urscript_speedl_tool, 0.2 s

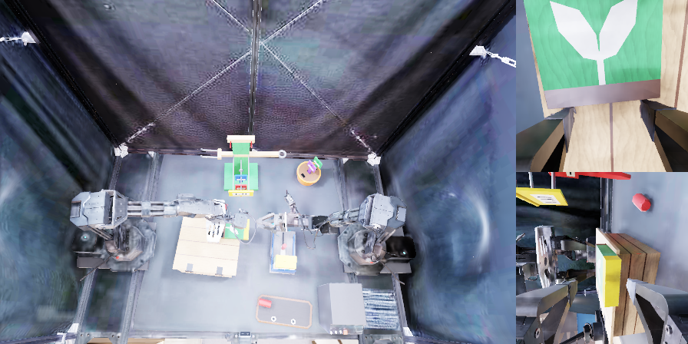R 61 1106 301, -98 17 5, 17 98 1, 55. L -90 1115 283, 10 100 -1, -7 -1 -100, 45. Camera 1229, 5 91 42, 100 -5 0

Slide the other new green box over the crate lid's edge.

speedl(in_tool([0.001, 0.003, -0.002, 0.00, 0.00, 0.00]), a=5) # right
rq_move(19) # right
speedl(in_tool([-0.033, 0.000, -0.099, 0.12, 0.83, -0.21]), a=5) # left
rq_move(61) # left
